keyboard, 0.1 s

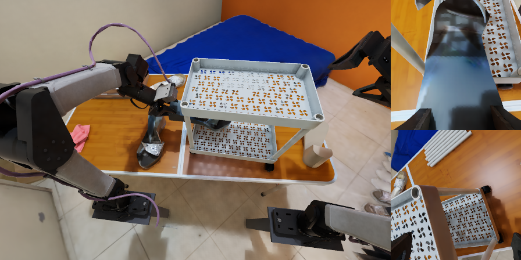R 334 265 280, -20 80 57, 75 49 -43, 88. L -93 450 356, 78 63 -5, -14 9 -99, 39. Camera 620, -5 86 51, 100 5 0

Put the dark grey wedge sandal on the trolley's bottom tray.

R> d8 f11 s3 k1 l1 L> d3 f1 x39
